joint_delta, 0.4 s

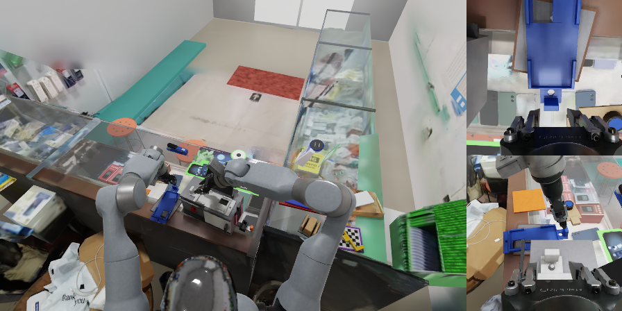R joints -114 -70 76 95 119 -24 -13, 551 66 220, 33 58 -75, 87 -49 1, 45. L joints 126 83 -31 -63 30 -40 -21, 686 224 73, 25 -9 -96, 33 94 0, 41. Camera -105 -49 1154, 67 -5 -74, -6 -100 1

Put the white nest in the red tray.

R472479501484501517512499 L500500500500500500500501
